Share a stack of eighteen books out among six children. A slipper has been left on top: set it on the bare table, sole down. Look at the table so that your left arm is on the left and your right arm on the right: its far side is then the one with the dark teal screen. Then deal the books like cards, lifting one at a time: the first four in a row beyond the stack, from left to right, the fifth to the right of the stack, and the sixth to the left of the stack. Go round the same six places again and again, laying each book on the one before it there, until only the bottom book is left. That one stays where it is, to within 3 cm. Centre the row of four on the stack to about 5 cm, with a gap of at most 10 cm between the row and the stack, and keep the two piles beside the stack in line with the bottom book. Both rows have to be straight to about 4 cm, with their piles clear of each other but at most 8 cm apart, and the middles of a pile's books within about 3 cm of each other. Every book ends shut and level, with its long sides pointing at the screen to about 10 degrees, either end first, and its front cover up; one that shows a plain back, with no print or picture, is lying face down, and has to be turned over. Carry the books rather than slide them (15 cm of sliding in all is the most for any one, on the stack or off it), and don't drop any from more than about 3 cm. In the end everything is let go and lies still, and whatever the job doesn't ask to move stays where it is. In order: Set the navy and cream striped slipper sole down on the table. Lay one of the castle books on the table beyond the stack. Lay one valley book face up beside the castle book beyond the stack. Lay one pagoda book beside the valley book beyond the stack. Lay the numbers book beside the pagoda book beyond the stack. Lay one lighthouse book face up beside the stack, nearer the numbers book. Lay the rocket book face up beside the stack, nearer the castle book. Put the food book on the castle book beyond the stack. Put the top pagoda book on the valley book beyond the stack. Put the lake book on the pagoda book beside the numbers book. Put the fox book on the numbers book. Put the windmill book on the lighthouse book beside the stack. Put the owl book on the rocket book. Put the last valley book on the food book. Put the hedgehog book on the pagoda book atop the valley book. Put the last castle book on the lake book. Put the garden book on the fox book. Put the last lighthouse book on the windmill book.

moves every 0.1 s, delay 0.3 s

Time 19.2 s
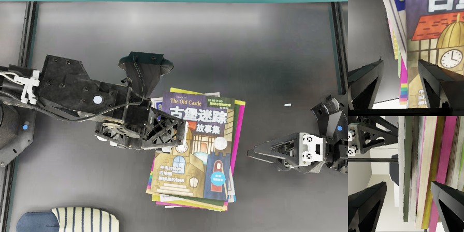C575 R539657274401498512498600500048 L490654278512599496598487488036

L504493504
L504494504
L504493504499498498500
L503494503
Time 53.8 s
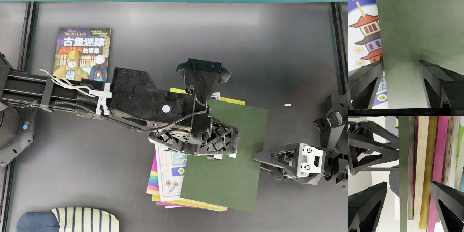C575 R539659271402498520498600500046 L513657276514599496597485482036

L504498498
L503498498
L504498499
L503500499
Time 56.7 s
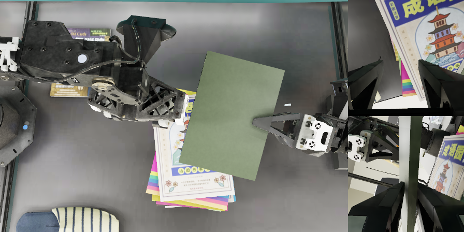C575 R537639286404492526500595531009 L489641288516599496597484481036

R495475513514502504492 L470506513
R494473512517502504492 L464511513
R495476511514503504492 L471508511
R495476511516503503492 L483507508
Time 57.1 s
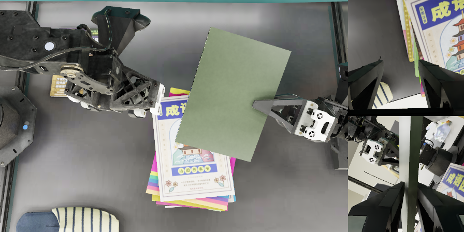C575 R536633291405485526500588547009 L480641291516599496597483481036

R494474511519502503492 L493506504
R494472514522503503492 L495506503
R494473515523504503492 L496505503
R494476513523504502492 L496505503
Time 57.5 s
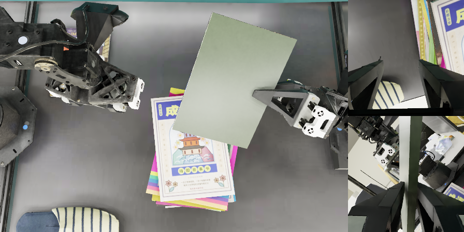C575 R535628295405479525500577563009 L473642294517599496597483481036

R493476512523504501492 L496504503
R493478512522504500492 L497503503
R493481511522504499492 L498502502
R492483512523504499492 L499501501
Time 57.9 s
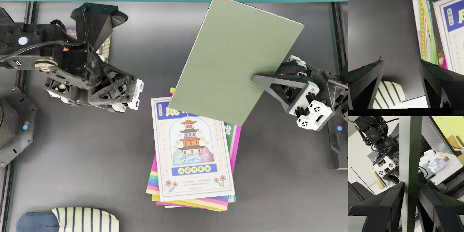C575 R534622301406473522503557582009 L472643294516599496597483481036

R491484512523503499492
R490489513523504497492
R489491513522504496492
R488494513522503495492
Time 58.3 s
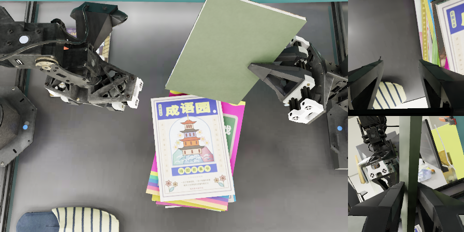C575 R532619305406471518508532594009 L472643295515599496597484481036

R487496514521503494492
R487498516521503494492
R487500517521503493492
R486502519521503493492
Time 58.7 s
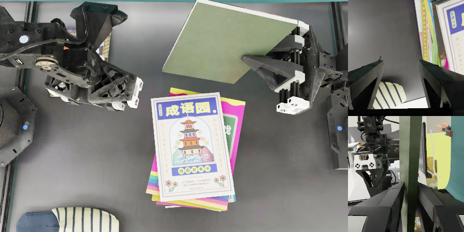C575 R529619309404474513512505599009 L472643295515599496597484481036

R486503519521503493492
R486506521520503492492
R486507521519502492492
R485509523519502491492
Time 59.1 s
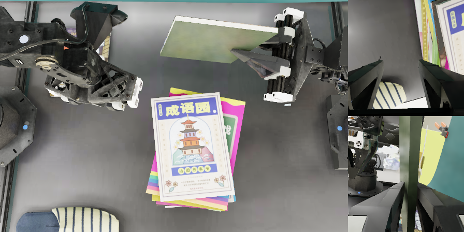C575 R526622313402482509513477596009 L472643295515599496597484481036

R485510524519502491492
R485513526519501490492
R485514526519501490492
R485516527519500490492
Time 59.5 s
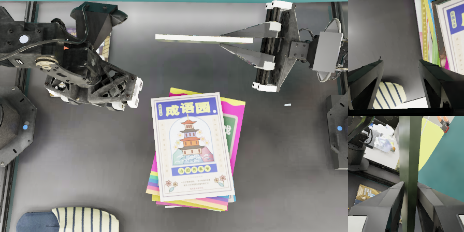C575 R522628319400493507509452587009 L472643295515599496597484481036

R484517527518500491492
R484519528518499491492
R483521528518499490492
R482522528518498490492
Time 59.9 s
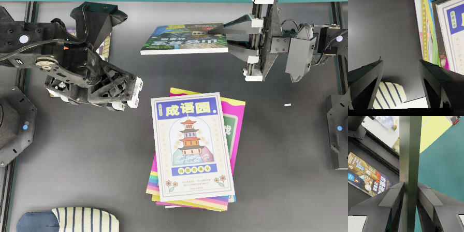C575 R517636326400507505499431573009 L472643295515599496597484481036

R481523527518498490492
R487512520511499495492
R486512518510498496492
R483516520513497495492
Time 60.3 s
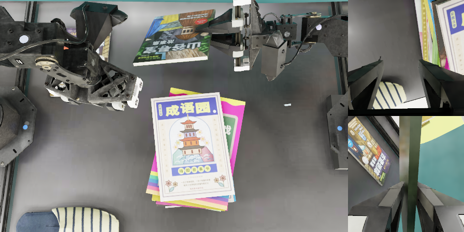C575 R512647334402522504484418554009 L472643295515599496597484481036

R486513518511498496492
R484514517511498496492
R481518517513497495492
R482515515511497496492
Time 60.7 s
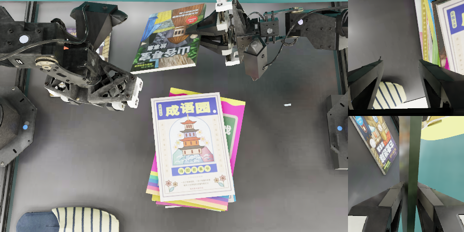C575 R508656338405531503473412540009 L472643295515599496597484481036

R481516512510497497492
R477519509512495497492
R478517506511496497492
R479517504509496498492
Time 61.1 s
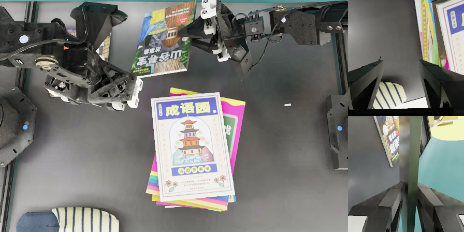C575 R504665342408538503463410525009 L472643295515599496597484481036

R481515504507497499492
R483513505506498500492
R486506505504499501492
R488502504
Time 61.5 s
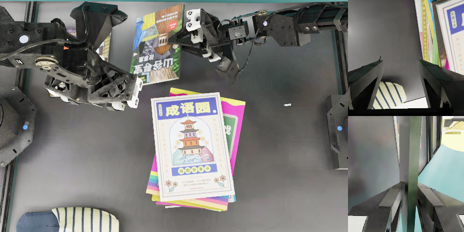C575 R498676343410544501456411510009 L472643295515599496597484481036

R490501504501501502492
R491500504
R492498503501501503492
R492496504501501503492
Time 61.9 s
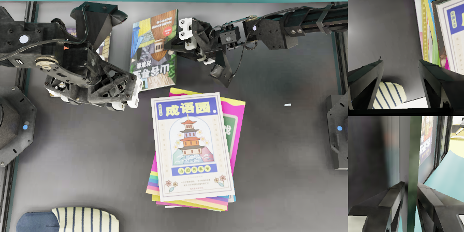C575 R495683343412547500453412504009 L472643295515599496597484481036

R492496504500501503492
R493498504
R493499503500501503492
R494499502
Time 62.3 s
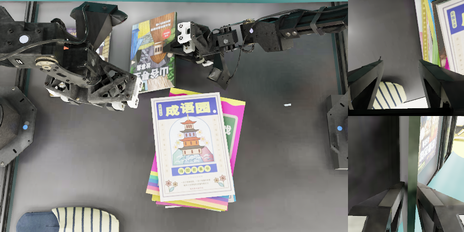C575 R495686343412547501453412502009 L472643295515599496597484481036

R495495503
R495493503
R495493503
R495493503
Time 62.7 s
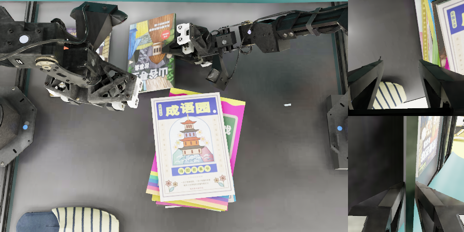C575 R494687343411546501454411501009 L472643295515599496597484481036

R496493503
R496493501
R497494501
R497494502
R498495501
R499496501
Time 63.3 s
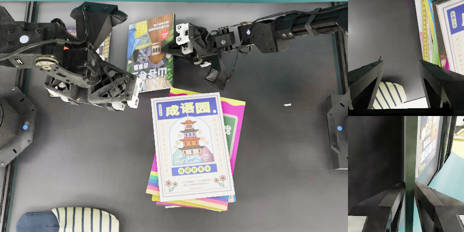C575 R493687343411546501454411502009 L472643295515599496597484481036

R500497501
R499497501
R499496501
R500498500
R500497501
R500498501
hold
hold
hold
R500498500
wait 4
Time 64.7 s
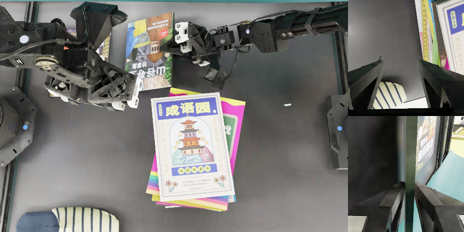C575 R493686344411545501455411502009 L472643295515599496597484481036

hold
R499504497500499500492 L503501496500498500500
R498509494 L507502493500497500500
R499511495500499497514 L510503490500496501500
R500516495499498495507 L512502488500496500500
R500518497499499494518 L512501488500497499500
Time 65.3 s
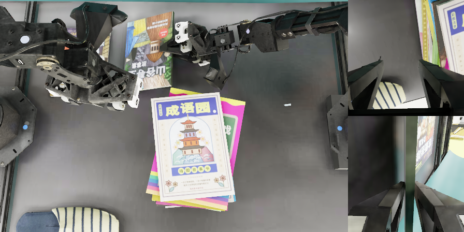C575 R493686344410544502456410502009 L472644295515599496597485483036

R500519497500499493512 L512500488500497499500
R501520497500499492522 L512499488500496499500
R501521496499499492516 L512500488500496499500
R502521496499500492523 L512500488500496499500
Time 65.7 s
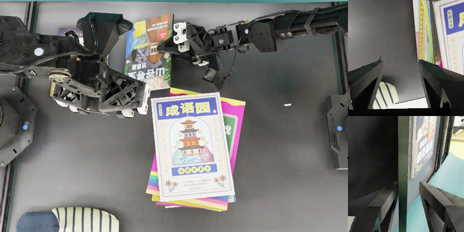C575 R492686343411547501453411501025 L475646291513599496598486488036

R503521496500499493516 L513500488500496499500
R515518496500499494509 L513500488500496499500
R526515496499499495500 L513500488500497499500
R537511498499500496500 L512499488500496499500
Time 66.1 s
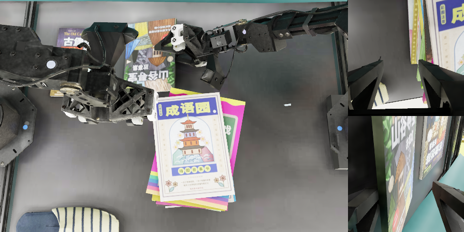C575 R492689343414552501448414500054 L478647288513599497599487494036

R541504501 L512500487500496499500
R536491498499499499500 L511500488501497499500
R529480494499498500500 L510500490501497498500
R520483492 L507498492
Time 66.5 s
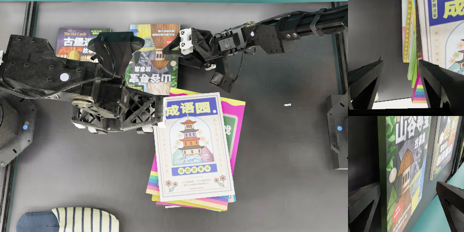C575 R500691342416554500446416499059 L482648284513599498599487500036

R521487486498496502500 L507498493500498498500
R526489479497493504500 L507499493
R527489479496493504500 L507500493500498499500
R530493477497492505500 L506499492
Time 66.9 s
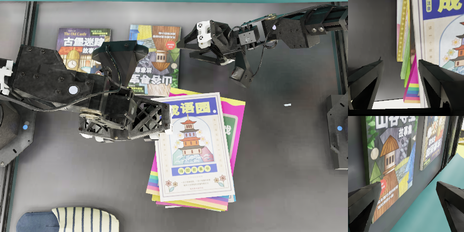C575 R508682340414552498449414498059 L484649282513599499599487503036

R533497474496491506500 L506499492500498499500
R535499472496490506500 L506499493
R526503480496493503500 L505498494
R525504479496494503494 L506498494500499498500
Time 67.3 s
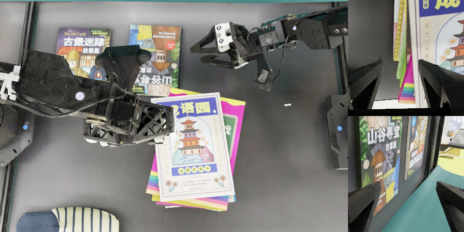C575 R516674333410543489457410495059 L486650280513599499599487506036

R528503475495493505494 L506499493500498499500
R532501470495492507500 L506498493
R524503479495495504500 L505498494
R523503477495495504500 L504498494499499498500
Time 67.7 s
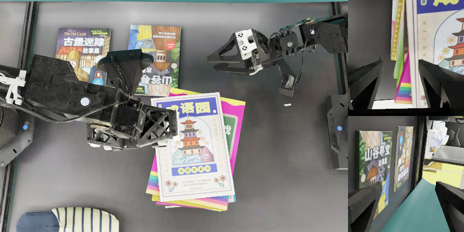C575 R524670326408534480467406493056 L487651279513599500599487508036

R525501472494493505500 L504499495
R529498467493492507500 L504500495
R522502476494495504500 L503500494
R518501473494494503494 L502500495
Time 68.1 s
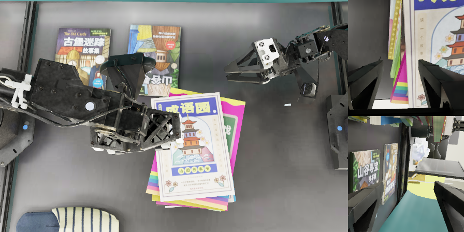C575 R532667318407524471478403493054 L488652278513599500599487509036

R517499467494492504494 L502501495500499499500
R518498463494491506500 L502502495
R513502472495493503500 L501501495
R508504473495494501500 L501501496
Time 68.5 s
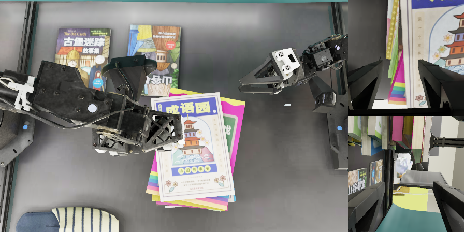C575 R538662310408513464488401494050 L489653277514599499599487510036

R506504473495494500500 L501502496
R505504473495494500500 L501502496
R505505476495495499500 L501502496
R504507485496497498500 L500502497
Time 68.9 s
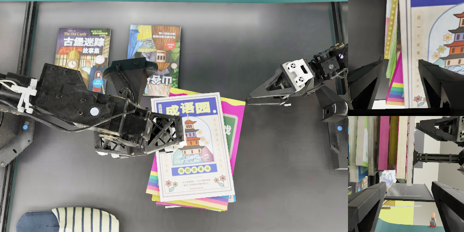C575 R541659301410505457497400495049 L490654277514599500598486511036

R501509488496498497500 L499503496500499500500
R499510488496498497500 L499502496
R499510487496498496500 L499503497
R499511487496498496500 L498503497
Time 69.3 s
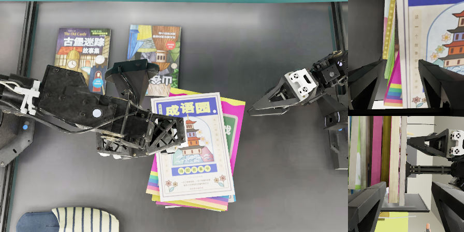C575 R541657296412501453501400496049 L490655276514599499598486511036

R499512488496498496500 L498503497
R499513488496498495500 L498503496
R500513490496499495500 L499501497
R501513493497499495500 L498501497
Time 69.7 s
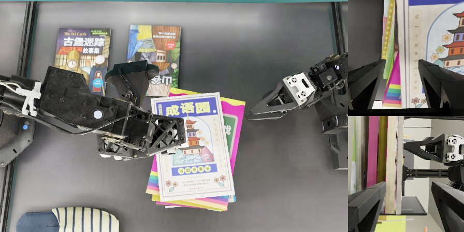C575 R540657293413499451503400497049 L491656276515599499598486512036

R503514496497499495500 L499500497
R504514496497499495500 L498500497
R503514496497499495500 L499500498
R503513497497500495500
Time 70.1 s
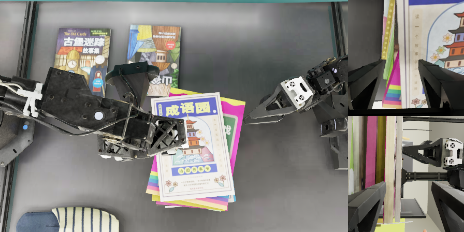C575 R539657291413498451503400497049 L491656276514599499598486512036

R503510497497499496500
R502506497498499497500
R501503498
R501502499
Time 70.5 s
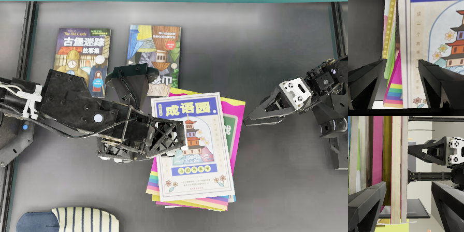C575 R539659291413500450501400499049 L490656275514599500598486511036

hold
hold
hold
hold
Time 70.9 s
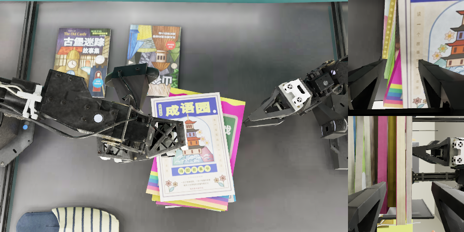C575 R539660290413501450499400500049 L490656275514599500598486511036

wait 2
L500502500
L500506500
L500506500
L500505500
L499506500
